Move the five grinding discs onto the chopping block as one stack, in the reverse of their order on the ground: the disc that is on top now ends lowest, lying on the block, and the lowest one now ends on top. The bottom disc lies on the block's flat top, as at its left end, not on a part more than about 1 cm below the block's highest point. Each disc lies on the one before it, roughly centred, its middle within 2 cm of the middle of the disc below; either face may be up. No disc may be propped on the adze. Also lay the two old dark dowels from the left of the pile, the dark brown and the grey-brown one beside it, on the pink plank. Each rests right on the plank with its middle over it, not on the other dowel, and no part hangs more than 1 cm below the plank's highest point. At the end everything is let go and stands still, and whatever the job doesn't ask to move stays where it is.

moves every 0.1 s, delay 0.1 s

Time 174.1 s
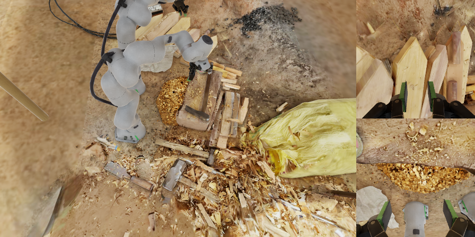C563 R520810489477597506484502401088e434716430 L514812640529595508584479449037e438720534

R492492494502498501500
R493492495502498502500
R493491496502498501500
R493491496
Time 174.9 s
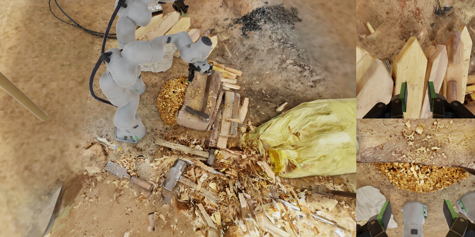C563 R519811488477597506484502401088e432715430 L514812640529595508584479449037e438720534

R494492497
R496494498
R498497499
hold
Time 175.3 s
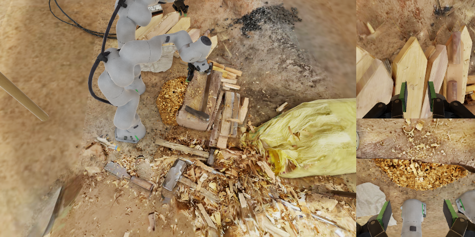C563 R518808487476597507485503401088e429715431 L514812640529595508584479449037e438720534

hold
R501502501
R501502501
R501501502
R501501502
R501501502
R501501502
R501501502
R501501502
R501501502
R501501502
R501501502
R501501502
R501501502
R501501502
R501500502
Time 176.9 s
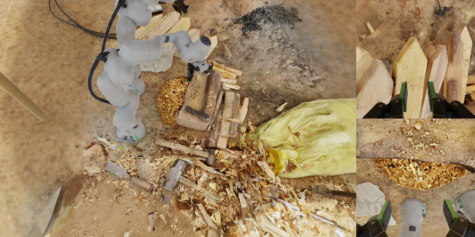C563 R517808486476597507485503401088e428715431 L514812640529595508584479449037e438720534

R502500502
R502499502
R502498502
R502498502
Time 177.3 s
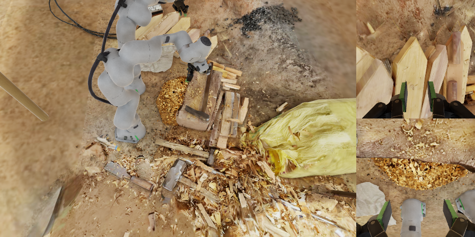C563 R517809487476597507486503401088e429715431 L514812640529595508584479449037e438720534

R502498502
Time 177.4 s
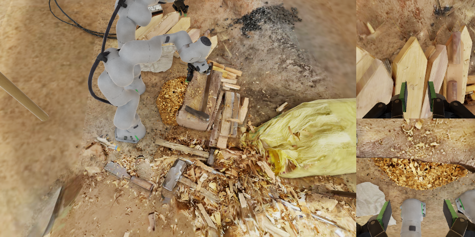C563 R517809487476597507486503401088e429715431 L514812640529595508584479449037e438720534

done
